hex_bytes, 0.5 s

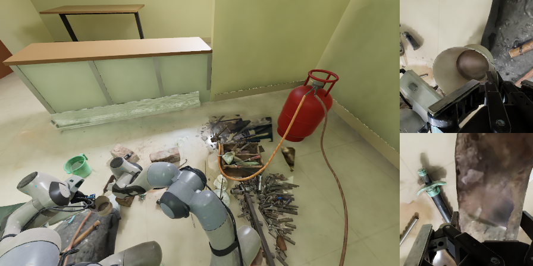R -496 1027 513, -16 98 11, -97 -18 15, 88. L -568 851 305, 16 98 7, -90 18 -40, 7. Camera 1115, 0 71 71, 100 1 0

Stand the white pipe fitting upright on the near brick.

8017FF804800800800000800800800800800800FFF
